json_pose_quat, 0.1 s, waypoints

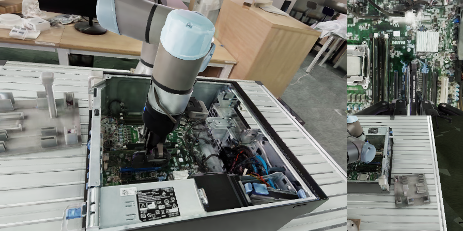R 460 -100 87, 0 -6 -100, 100 -2 0, 17. Camera 763 -214 491, -70 34 -63, 25 94 23
{"arm": {"position": [0.460, -0.100, 0.087], "rotation": [0.021, 0.715, 0.699, -0.020], "gripper": 0.017}}

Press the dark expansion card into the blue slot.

{"arm": {"position": [0.462, -0.101, 0.086], "rotation": [0.022, 0.715, 0.699, -0.020], "gripper": 0.000}}
